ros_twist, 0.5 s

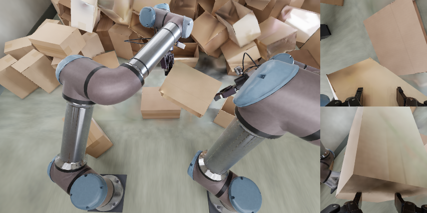R 443 -264 294, -22 82 -53, 67 -27 -69, 58. L 580 -20 338, -58 -13 -81, 78 -36 -50, 59. Camera -6 -6 960, 51 4 -86, 2 -100 -4

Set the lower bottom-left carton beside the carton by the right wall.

right_twist: {linear: {x: -0.003, y: 0.031, z: 0.000}, angular: {x: -0.02, y: -0.04, z: -0.04}}
right_gripper: {position: 0.059}
left_twist: {linear: {x: 0.002, y: 0.027, z: 0.002}, angular: {x: -0.02, y: -0.04, z: -0.04}}
left_gripper: {position: 0.058}
